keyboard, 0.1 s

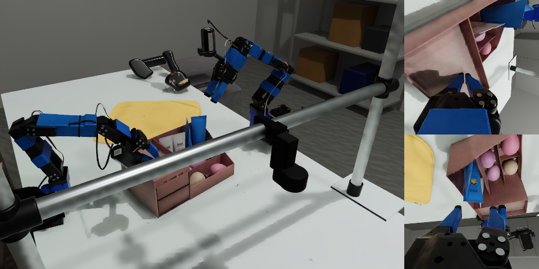R 25 344 802, -54 82 -20, 34 0 -94, 39. L -108 439 645, 68 70 20, 68 -71 19, 6. Camera 554, 0 51 86, 100 0 0

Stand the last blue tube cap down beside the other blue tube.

L> x1
